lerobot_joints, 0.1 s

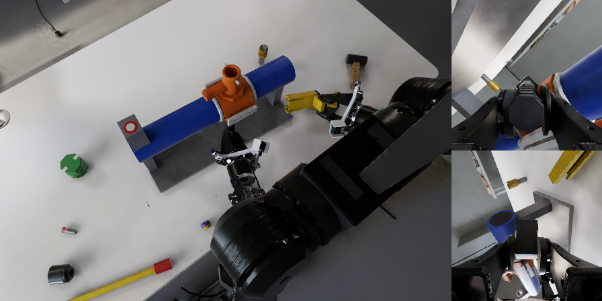R joints -45 57 -20 116 -33 -24 -14, 191 -231 142, 88 28 -37, -44 25 -86, 30. L joints 13 -8 36 90 48 15 7, 271 -5 91, 91 -37 -17, 37 60 71, 23. Camera -6 206 852, 30 -21 -93, -58 -82 0
{"right_j1.pos": -44.5, "right_j2.pos": 57.1, "right_j3.pos": -19.8, "right_j4.pos": 116.0, "right_j5.pos": -33.1, "right_j6.pos": -24.1, "right_j7.pos": -14.3, "right_grip.pos": 36, "left_j1.pos": 12.6, "left_j2.pos": -7.9, "left_j3.pos": 35.5, "left_j4.pos": 89.9, "left_j5.pos": 48.4, "left_j6.pos": 14.7, "left_j7.pos": 7.0, "left_grip.pos": 28}

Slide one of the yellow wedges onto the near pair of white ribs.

{"right_j1.pos": -40.2, "right_j2.pos": 52.2, "right_j3.pos": -20.4, "right_j4.pos": 110.8, "right_j5.pos": -48.0, "right_j6.pos": -29.1, "right_j7.pos": -12.3, "right_grip.pos": 19, "left_j1.pos": 12.4, "left_j2.pos": -7.7, "left_j3.pos": 35.6, "left_j4.pos": 89.4, "left_j5.pos": 48.2, "left_j6.pos": 15.6, "left_j7.pos": 6.0, "left_grip.pos": 11}
